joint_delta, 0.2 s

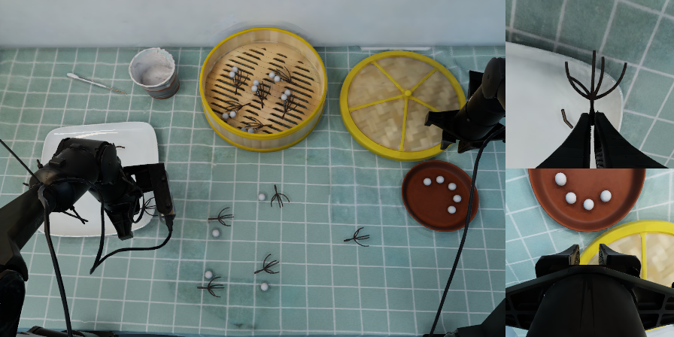R joints -9 114 -77 0 58 7, 374 -347 67, 1 0 -100, 25 97 1, 24. L joints -10 91 -45 -4 48 67, 245 245 66, 1 0 -100, -97 -26 -1, 2. Camera -1 0 855, 38 3 -92, 1 -100 -3

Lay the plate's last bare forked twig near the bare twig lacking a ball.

R500500500500500500501 L326493507496502316498
